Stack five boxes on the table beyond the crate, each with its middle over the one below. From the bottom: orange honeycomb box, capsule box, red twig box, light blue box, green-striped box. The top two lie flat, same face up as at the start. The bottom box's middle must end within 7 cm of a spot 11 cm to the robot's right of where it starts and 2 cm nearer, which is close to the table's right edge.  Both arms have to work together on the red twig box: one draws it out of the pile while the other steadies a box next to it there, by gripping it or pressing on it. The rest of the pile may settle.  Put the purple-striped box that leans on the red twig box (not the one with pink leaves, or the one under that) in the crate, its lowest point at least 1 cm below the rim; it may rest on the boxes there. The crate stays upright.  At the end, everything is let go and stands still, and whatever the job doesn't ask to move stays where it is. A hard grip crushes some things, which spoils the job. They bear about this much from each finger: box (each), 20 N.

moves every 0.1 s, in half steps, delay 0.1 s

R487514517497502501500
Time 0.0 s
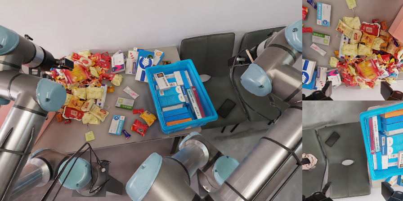C560 R586641367501588547400501500088 L401644368498589545400499498087

R476528536497504501500
R449558573493508502500
R429584604490512503500
R409604630488516504500
R393620648486518503500
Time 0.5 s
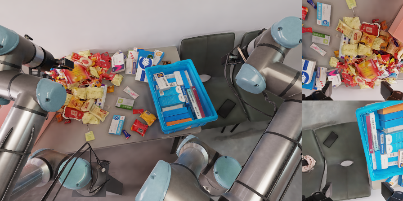C560 R580648376502590544400500504088 L401644368498589545400499498087

R385628660486518503500
R379634664484518503500
R376636665484520503500
R377634668484520503500
R377636668483520504500
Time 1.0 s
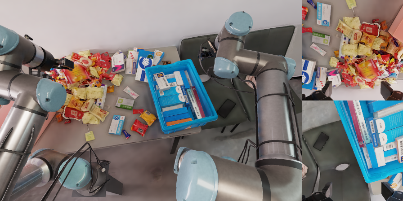C560 R563668400504593536401499514088 L401644368498589545400499498087

R377636668483520504500
R377636668483520504500
R377636668485520505500
R377638668486520503500
R377638668486520503500
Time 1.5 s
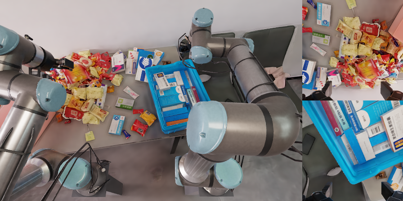C560 R545688425505596527403498524088 L401644368498589545400499498087

R379638668484520503500
R379638668483518504500
R379638668483518504500
R380640667483518504500
R380638667483520504500
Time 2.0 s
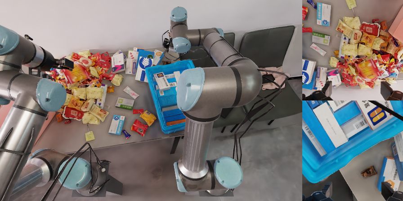C560 R528708451505598519406498534088 L401644368498589545400499498087

R381638665483520504500
R388628650484518503500
R397618639486516503500
R416598610489514502500
R433578588490510503500
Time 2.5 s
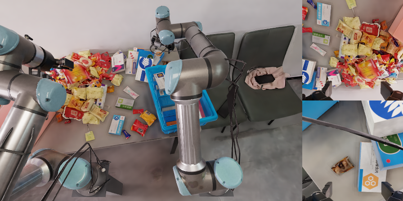C560 R511726474504599510409500542088 L401644368498589545400499498087

R456554556493508502500
R472534534496504500500
R485520518
R493510508
R497506503
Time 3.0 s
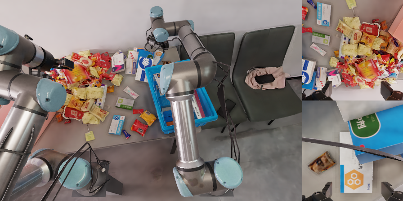C560 R506733481504600508411500545088 L401644368498589545400499498087

R497504501
hold
hold
hold
hold
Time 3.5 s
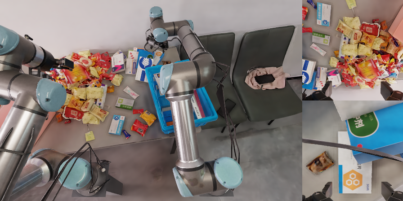C560 R505733482504600507411501545088 L401644368498589545400499498087

hold
R502516501
R504534501
R503554503
R505568504
R505568504
R505564504
R505546504
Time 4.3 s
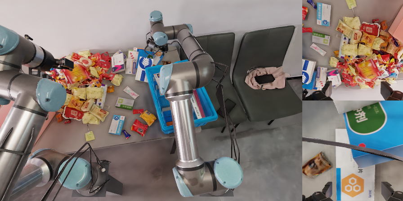C560 R506741482504600507411501545088 L401644368498589545400499498087

R503530503
R503516503500500500483
R502510501500500500483
R502504501500500500483
hold
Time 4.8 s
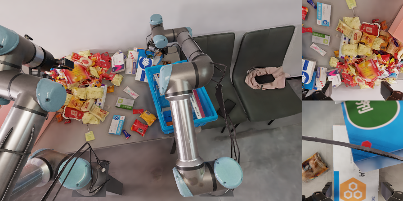C560 R506745482504600507411501545078 L401644368498589545400499498087

R512502519500500500492
R520500537
R528500551
R533498559
R525496548
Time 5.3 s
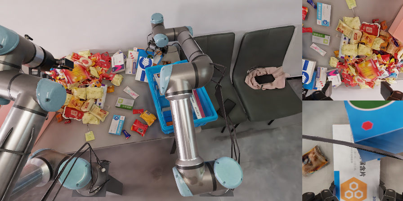C560 R508745487504600507411501545071 L401644368498589545400499498087

R518496532
R510496519499500502517
R504498508499500502517
R491498484497500503517
R479500460492500505517
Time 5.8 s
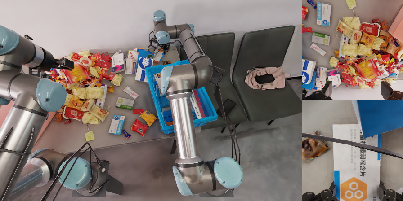C560 R510745491504600507411500545080 L401644368498589545400499498087

R472500445490500505508
R466494438489500507500
R472494449492500505500
R479494464494500504500
R487494478
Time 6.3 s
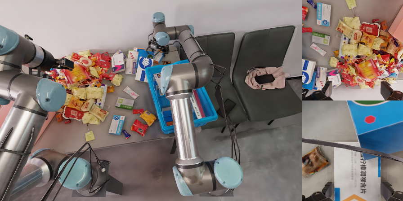C560 R507746483501600502411500545088 L401644368498589545400499498087

R492492488
R495492496
R496492499
R496492499
R498494499
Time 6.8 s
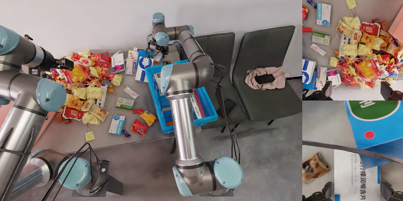C560 R506746482501600501411500545088 L401644368498589545400499498087

hold
hold
hold
hold
hold
R500502500500500500482 L511514517500502500490
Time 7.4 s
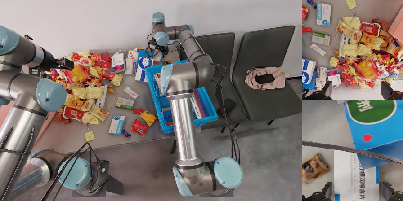C560 R506745482501600501411500545088 L401644368498589545400499498087

R500502500500500500482 L519528535498502499490
R500502500500500500482 L542558571496506500490
L560582602494508500490
R509486505500496500492 L578606629492510499500
R517470511500490500500 L588620648492510499500
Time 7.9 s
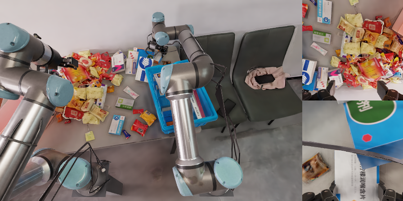C560 R506745482501600501411500545071 L407650377500590543400499500078

R551460496500474500500 L594630659492512499500
R582452480500458500500 L597636664489512500500
R617456450500442500500 L598638665489512500500
R643464425500432500500 L600638668489512500500
R652478407500430500500 L602636668490512498500
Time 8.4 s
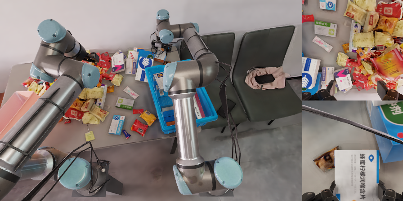C560 R516739479500600501404500527070 L421670401502592539400500506077

R654490395500432500500 L602638668492512499500
R631498406500442500500 L602638668492512499500
R610502417500454500500 L602638668492512499500
R575502443500470500500 L601638670489512500500
R546502464502482501500 L601638670489512500500
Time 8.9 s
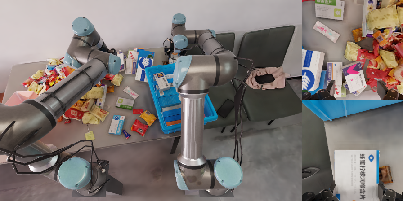C560 R537738465500600501400500497070 L436690427505594534401501512077

R524500481502490501500 L600638668489512500500
R512500492 L600638668490512498500
R506498496 L592628654492512499500
L584618640492512499500
L569596613494510500500
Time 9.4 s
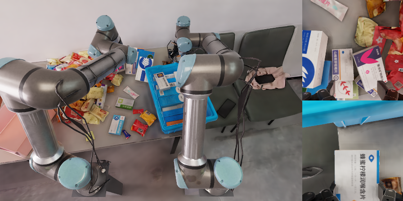C560 R540739463500600502400500493070 L450710451507596529402502518077

L554576589496508500500
L536552558
L523532536
L512518519
L507510509
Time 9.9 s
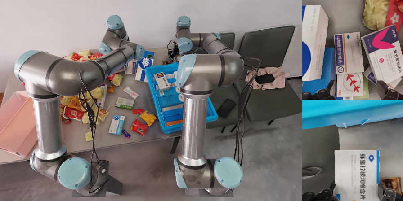C560 R540738463500600502400500492070 L456718462507596527402502521077

L505506504
L504504501
hold
hold
hold
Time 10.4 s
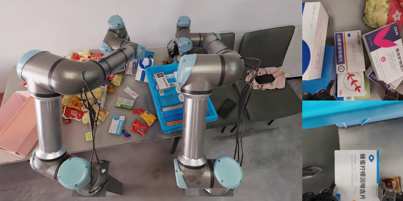C560 R540738463500600502400500493070 L457719463507596526402502521077

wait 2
R500518500 L497524507
R500534500 L498550516
R500540500 L499564521
R500542500 L500572523
R500532500 L508554518
R500522500 L517538511
R500514500500502500514 L525520503
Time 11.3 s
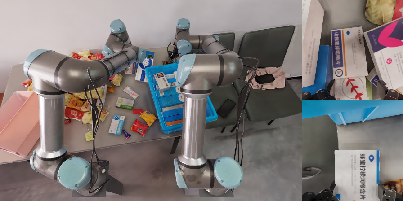C560 R540743463500600502400500493070 L457728465507596526402502522077

R500508500500502500514 L533510497
R500478500500502500514 L536504496
R501448498500500500514 L538502495
R501392498500500500505 L514484484501494496500
R500338500 L492466476500490496500
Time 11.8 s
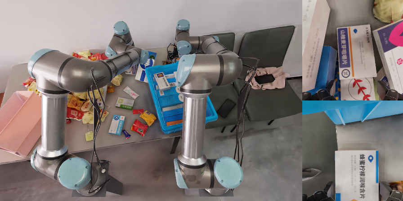C560 R540742463500600501400500493084 L462730465508596526402502521077

R491316484500498500500 L475454463498486493500
R483308466500496500500 L467442458497482490500
R456334417497490503493 L468454465496486492500
R432360372496486505494 L478466475498490495500
R411400332495482507494 L486480486499494497500
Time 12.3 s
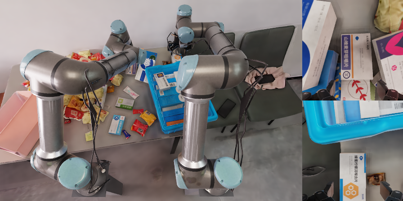C560 R536717457499600501400499491084 L459723460509596526401506514077

R396432303493480506490 L492488493
R390458290493478508500 L494492498
R387476283493478508500 L496494499
R395486296495478507500 L496496499
R402494312495480507500
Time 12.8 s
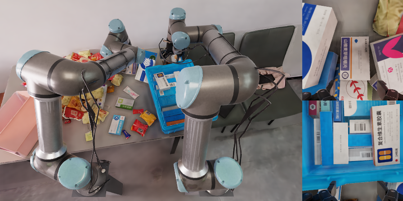C560 R521709428496600496402495481074 L458722459509596526401506513077

R422500349496484505500
R439504383498488506500
R460504423499492504500
R476502455
R488498476
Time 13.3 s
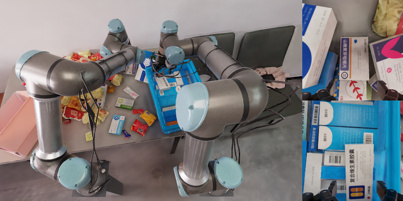C560 R511710409493600494404492474074 L458722458509596526401506513077

R494496487
R498494495
R499494497
R500494500
hold
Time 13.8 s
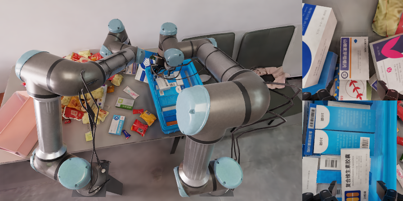C560 R510710407493600495404492474074 L458722459509596526401506513077

hold
hold
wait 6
R500522500 L503518503
R501540498497500503500 L507536509498502499500
R499560497 L508554514
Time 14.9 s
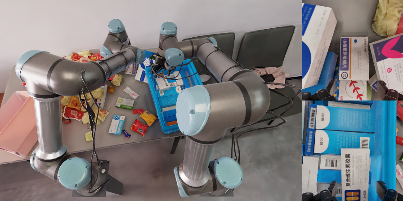C560 R510710407493600495404492474074 L458723459509596526401506513077

R496574494 L511568517
R495572496 L508566518
R493566495 L507562515
R495546496 L504544512
R497530497 L502528507
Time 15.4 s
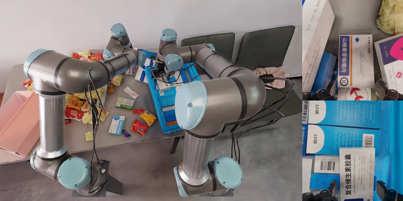C560 R510720407492599493404490474074 L460732461510596525401506514077

R497516497500500500487 L500516504500500500489
R497510497500500500487 L499508502500500500489
R497506497500500500487 L499504502500500500489
R499502497
R501484498500500500495 L501480498
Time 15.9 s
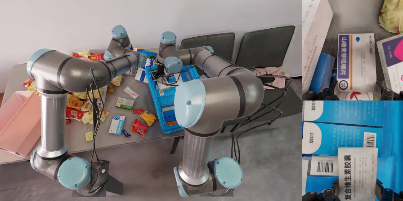C560 R509722407492599493404490474061 L460734462510596525401506514066

R503468497 L501460492
R508430496 L503416480
R514394497 L506374466
R516384497 L507362460
R517384496 L507364453
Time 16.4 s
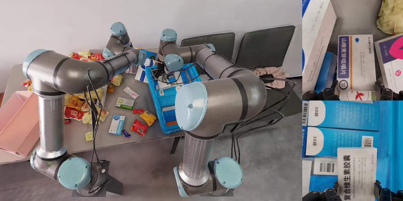C560 R510715406492599493404490474061 L460724459510596525401506514066

R513412499 L503400463
R509440499 L503434474
R506462500 L502462484
R504478501 L502480490
R504486501 L500490496
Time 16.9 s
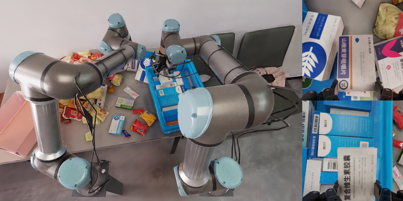C560 R511705406492599493404490474061 L461712455510596525401506514066

R502490501
R502496501
L499506502
L501506503
L501506503
